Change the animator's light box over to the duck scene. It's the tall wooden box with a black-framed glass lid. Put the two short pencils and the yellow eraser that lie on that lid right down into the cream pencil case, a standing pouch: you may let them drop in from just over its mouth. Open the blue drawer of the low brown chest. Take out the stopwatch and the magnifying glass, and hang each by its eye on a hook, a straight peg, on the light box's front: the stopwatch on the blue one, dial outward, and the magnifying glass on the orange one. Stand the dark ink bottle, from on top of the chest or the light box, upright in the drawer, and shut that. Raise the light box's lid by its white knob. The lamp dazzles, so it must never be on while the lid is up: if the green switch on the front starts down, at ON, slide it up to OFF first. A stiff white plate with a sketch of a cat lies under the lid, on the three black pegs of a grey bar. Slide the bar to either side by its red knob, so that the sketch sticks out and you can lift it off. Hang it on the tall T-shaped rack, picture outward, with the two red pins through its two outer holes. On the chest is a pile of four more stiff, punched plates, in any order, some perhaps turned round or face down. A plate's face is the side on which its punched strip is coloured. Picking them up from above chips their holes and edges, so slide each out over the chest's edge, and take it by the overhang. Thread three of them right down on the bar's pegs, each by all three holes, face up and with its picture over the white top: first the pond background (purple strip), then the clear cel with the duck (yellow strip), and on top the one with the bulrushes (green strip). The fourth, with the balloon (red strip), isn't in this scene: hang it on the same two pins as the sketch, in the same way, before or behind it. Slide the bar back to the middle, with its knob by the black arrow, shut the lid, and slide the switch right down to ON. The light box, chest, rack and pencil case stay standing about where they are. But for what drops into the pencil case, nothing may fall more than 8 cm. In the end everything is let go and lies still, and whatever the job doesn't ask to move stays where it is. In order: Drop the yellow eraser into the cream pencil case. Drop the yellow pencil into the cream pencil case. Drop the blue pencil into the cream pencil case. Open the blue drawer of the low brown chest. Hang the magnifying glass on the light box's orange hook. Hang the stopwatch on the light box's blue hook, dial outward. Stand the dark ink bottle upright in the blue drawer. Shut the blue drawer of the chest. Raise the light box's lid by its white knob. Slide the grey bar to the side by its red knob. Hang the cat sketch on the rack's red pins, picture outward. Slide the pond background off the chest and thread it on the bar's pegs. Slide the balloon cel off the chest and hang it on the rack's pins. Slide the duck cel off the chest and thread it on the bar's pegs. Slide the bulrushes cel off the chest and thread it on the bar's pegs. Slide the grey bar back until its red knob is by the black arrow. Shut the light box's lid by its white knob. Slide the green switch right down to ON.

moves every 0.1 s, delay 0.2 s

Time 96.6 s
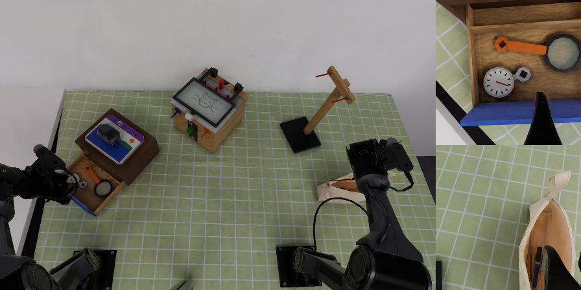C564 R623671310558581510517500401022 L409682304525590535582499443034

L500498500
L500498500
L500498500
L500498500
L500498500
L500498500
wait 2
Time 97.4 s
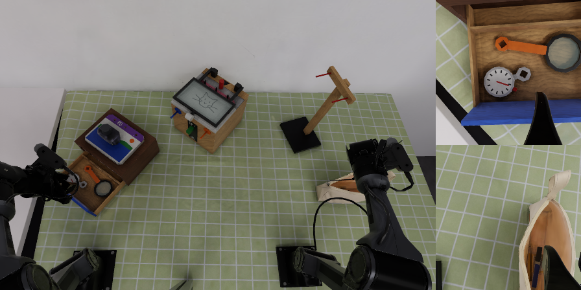C564 R623671310558581510517500401022 L409682305525590535582499443034

hold
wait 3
L501503503496490498495
L501505505492480496495
L501509509488467493500
L500513512485460492500
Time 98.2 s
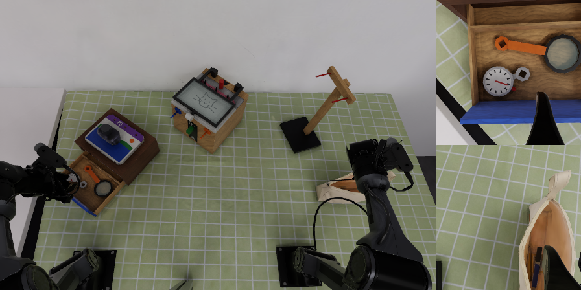C564 R623671310558581510517500401022 L410681305524591534587496450030

L500515514485455493500
L500516515486453494500
L501516516487454496500
L502515516488456497500
L503515515490461499500
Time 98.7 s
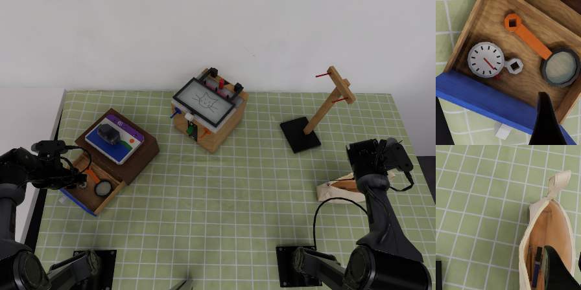C564 R623671310558581510517500401022 L412687309515596524598482510030

L503514514492465500500
L503515513494470501500
L503515513495474501500
L502517511497480501500
L502519510498484501500
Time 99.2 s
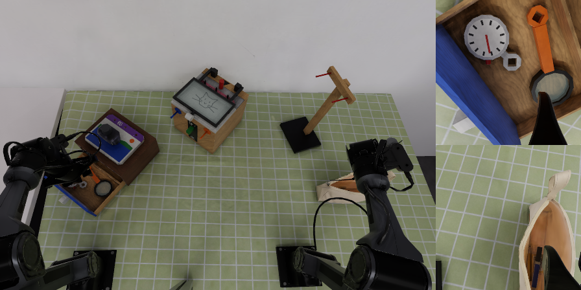C564 R623671310558581510517500401022 L414692313506599515581486557030

L500519508499490501500
L500520505499494501500
L499518502499497501500
L499516500
L499513500
